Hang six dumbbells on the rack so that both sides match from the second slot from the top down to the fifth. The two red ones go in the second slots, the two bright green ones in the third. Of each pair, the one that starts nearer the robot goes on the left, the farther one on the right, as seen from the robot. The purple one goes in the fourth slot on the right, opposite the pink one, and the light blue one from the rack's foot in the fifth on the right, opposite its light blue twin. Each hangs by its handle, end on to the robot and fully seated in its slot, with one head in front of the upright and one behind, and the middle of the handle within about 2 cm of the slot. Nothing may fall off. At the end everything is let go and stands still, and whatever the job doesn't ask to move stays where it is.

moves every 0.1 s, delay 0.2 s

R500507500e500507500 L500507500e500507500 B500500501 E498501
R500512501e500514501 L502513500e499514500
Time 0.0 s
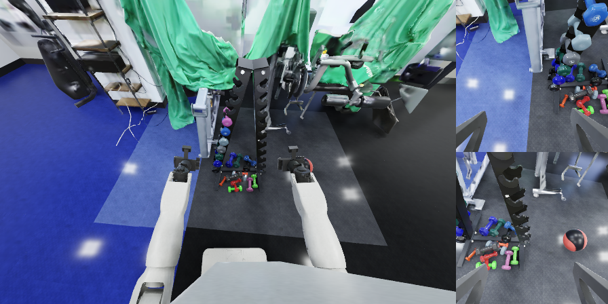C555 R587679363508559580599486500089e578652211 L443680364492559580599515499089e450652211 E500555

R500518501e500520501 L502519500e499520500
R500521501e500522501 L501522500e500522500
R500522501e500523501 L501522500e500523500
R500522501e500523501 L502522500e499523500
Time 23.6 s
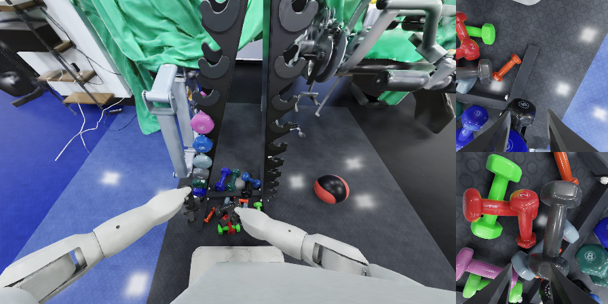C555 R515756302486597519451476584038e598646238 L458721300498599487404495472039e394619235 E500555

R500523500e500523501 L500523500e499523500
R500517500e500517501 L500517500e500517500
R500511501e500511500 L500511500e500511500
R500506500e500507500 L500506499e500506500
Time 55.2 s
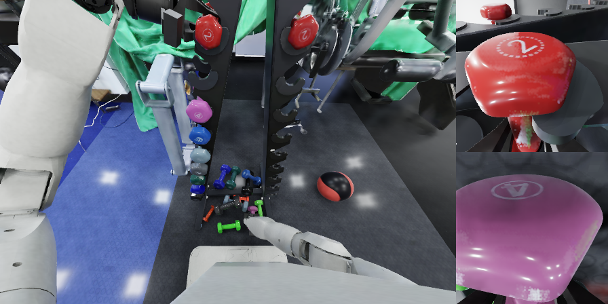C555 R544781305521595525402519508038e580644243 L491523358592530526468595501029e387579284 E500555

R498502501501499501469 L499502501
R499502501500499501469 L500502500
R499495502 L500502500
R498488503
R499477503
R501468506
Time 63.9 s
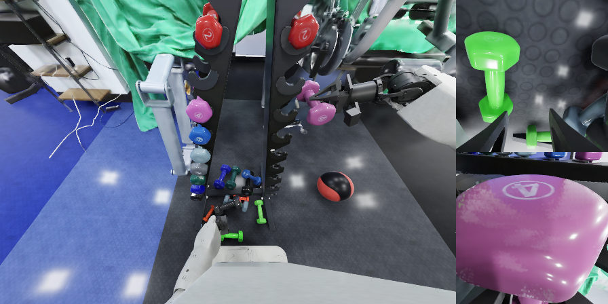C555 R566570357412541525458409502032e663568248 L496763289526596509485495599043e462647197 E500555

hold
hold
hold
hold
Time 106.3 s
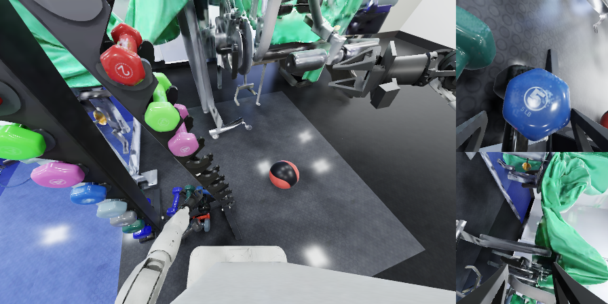C555 R569552347415531543468405506046e669568235 L446764342525559577565431532088e441652226 E500555

L504503514505502497500
L504503511503502497500
L503502509502501498500
L501500508502500499460
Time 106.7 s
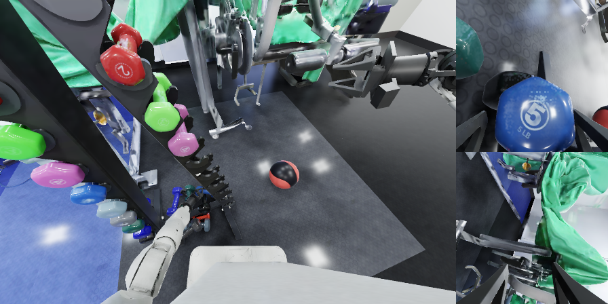C555 R569552347415531543468405506046e669568235 L448766345531553579562426525088e444650238 E500555

L502499506501500500460
L501501503500500501460
L499502501499499501460
L499502501499499501460
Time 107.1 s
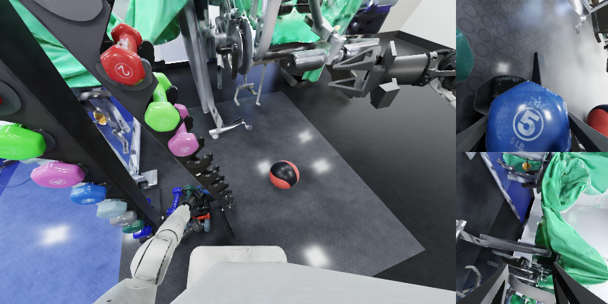C555 R569552347415531543468405506046e669568235 L449765348533549580561424522069e446649245 E500555

L499503501499499502460
L501497504501499502490
L503490508503498502490
L506482510506497503490
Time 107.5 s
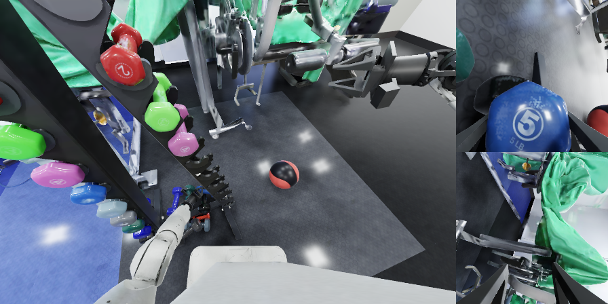C555 R569552347415531543468405506046e669568235 L449765348533550580561424522069e446649243 E500555

L509476512508497504490
L511470513510497505490
L514464516512498506490
L515458519514497507490
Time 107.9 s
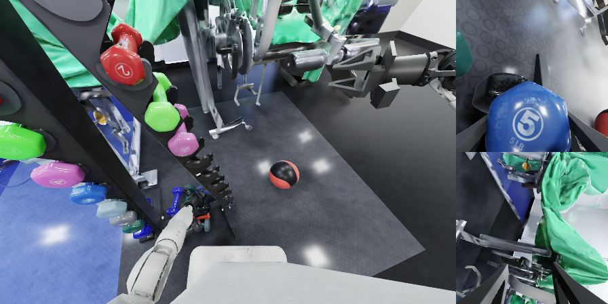C555 R569552347415531543468405506046e669568235 L451764346526552582566429524069e446651233 E500555

L516454523515497507490
L515454524514497507490
L516453526513497508490
L514451528513497507490e507503488
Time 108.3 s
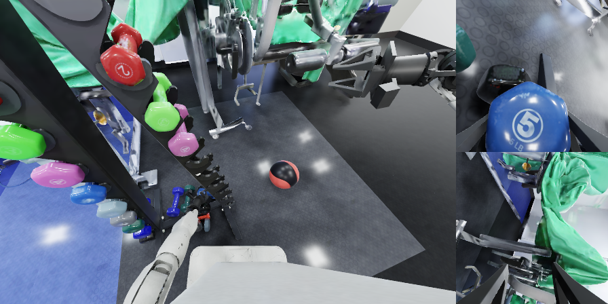C555 R569552347415531543468405506046e669568235 L454762342514554583575439527069e447653221 E500555

L512449531514497505490e507502491
L508446534515498501490
L509441538516501498490
L507435541516502497490
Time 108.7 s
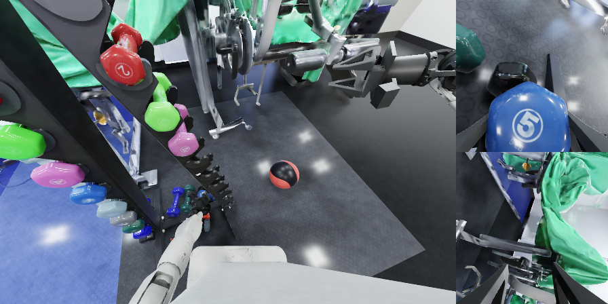C555 R569552347415531543468405506046e669568235 L455760338504557582581449531069e448654214 E500555

L507439542516502497490
L504438542516501497490
L502434541516501497490
L502439539516501497490
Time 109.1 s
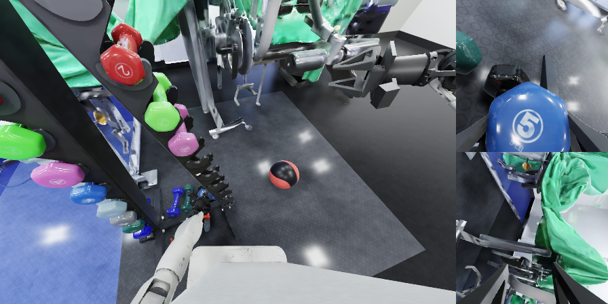C555 R569552347415531543468405506046e669568235 L457754338504557582581450531069e446654209 E500555

L500436540516500497490
L497431541515500497490
L500434541516501497490
L499430542517501497490
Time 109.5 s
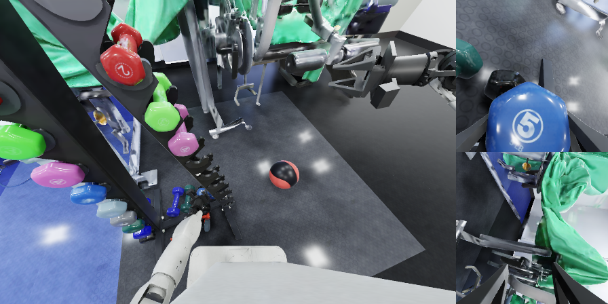C555 R569552347415531543468405506046e669568235 L456749338503557582581450532069e444653206 E500555

L500437541516500497490
L497434536517501496490
L493431532516501496490
L495436532516501497490e495500496
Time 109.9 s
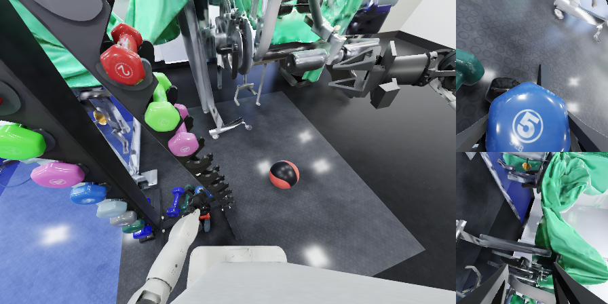C555 R569552347415531543468405506046e669568235 L453742339503557582580450532069e441653202 E500555

L496443532516500498490e498501500
L499448532516500497490
L504447530515501497490
L506446530516502496490
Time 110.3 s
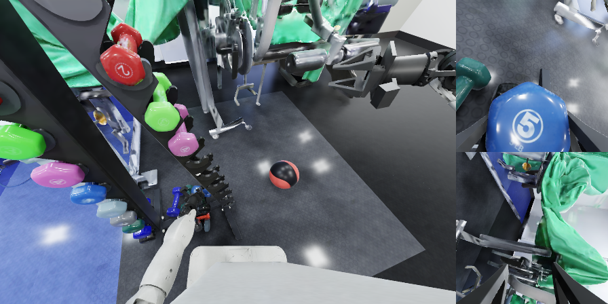C555 R569552347415531543468405506046e669568235 L448738337502557582581450532069e439652199 E500555

L504445531516502496490
L502445532517501497490
L501446535517501497490
L501447537517501497490
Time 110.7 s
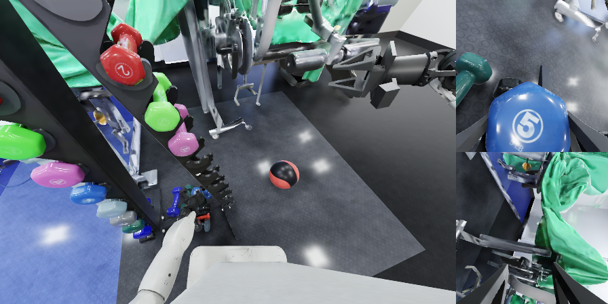C555 R569552347415531543468405506046e669568235 L449737335503557582580450532069e439651196 E500555

L502447539517501497490
L503447539517501497490
L504447539517501497490
L504447539517501497490
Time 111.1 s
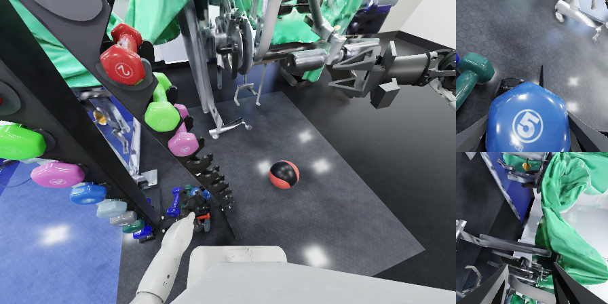C555 R569552347415531543468405506046e669568235 L448737334503557582580450532069e438651195 E500555

L504453535515501497490
L503461530512501498490
L501472521509500499490
L500484512505500499490
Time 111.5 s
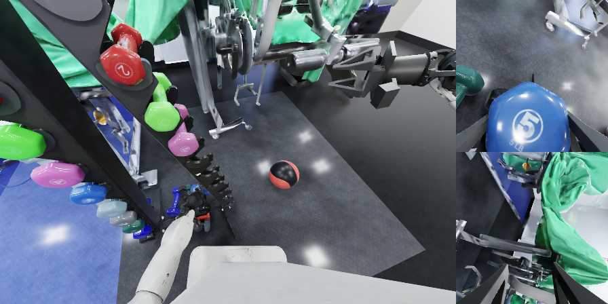C555 R569552347415531543468405506046e669568235 L449730339505550586580446527069e438651196 E500555

L500495503
L501503498
L502504497
L502503497
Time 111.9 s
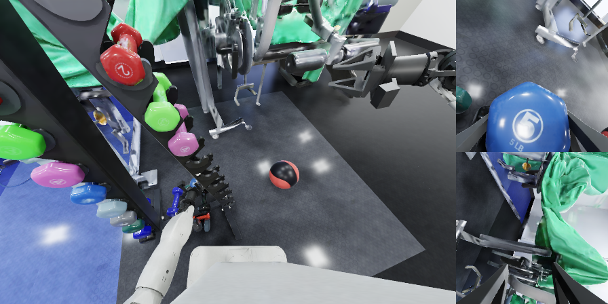C555 R569552347415531543468405506046e669568235 L449723344505544590579443524069e438651198 E500555

L501502499
hold
hold
hold
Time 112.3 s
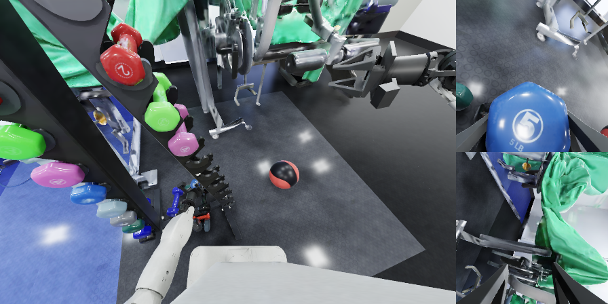C555 R569552347415531543468405506046e669568235 L449724343505545589579444524069e438651197 E500555

R497509498500500500506 L499498498
R494518495499500500506 L498497495499499501490
R489536490496497501500 L495495489497496502490
R486548487493495503500 L493495486495494502490
R483561484488494504500 L490495481492493504490
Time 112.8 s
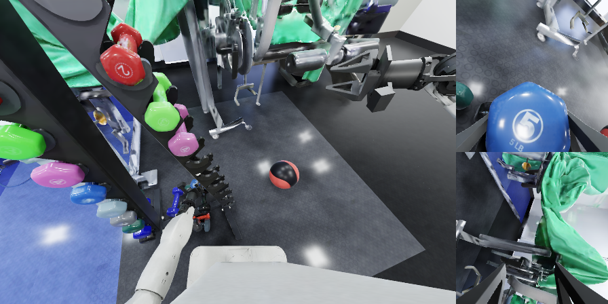C555 R568554347415530543469405505051e669568235 L450723343505545589579444524069e437651196 E500555

R481564482484492505500 L490495479489492505490
R479562481481493505500 L493492474486494507490
R480559481480494505500 L497490472485498508490
R482558483478497504500 L502489470486505509490
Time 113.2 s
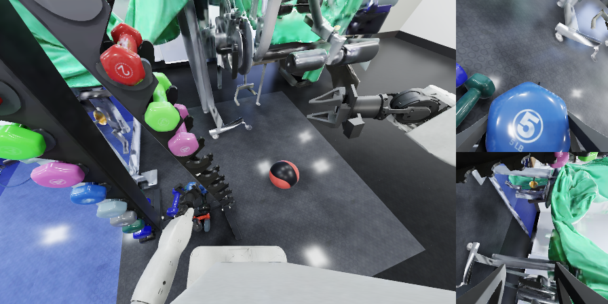C555 R561578340410532530473406520051e668574233 L444720336492557582578453540069e437650190 E500555

R482558483477498503500 L503490469488511510490
R481557483476501501500e489530502 L500492469490515512490
R481555484476502500500e488530501 L496494469492517514490e466485482
R480557482476504499500 L495497470494519514490
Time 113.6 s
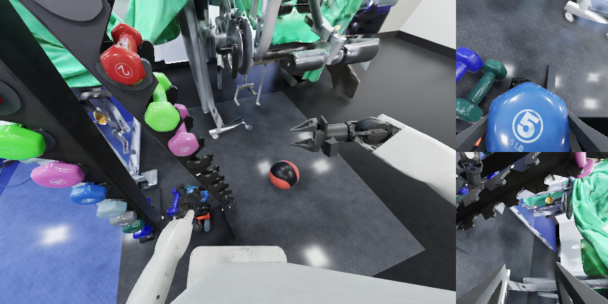C555 R554598333408534517476413543051e666582234 L448715327493567574584464541069e434648184 E500555

R480558482476505498500 L497498471496520513490
R481555481476505497500 L499498472498521511490
R481555481476505496500 L499498474500521511490
R480555481478506496500 L498498475501521511490
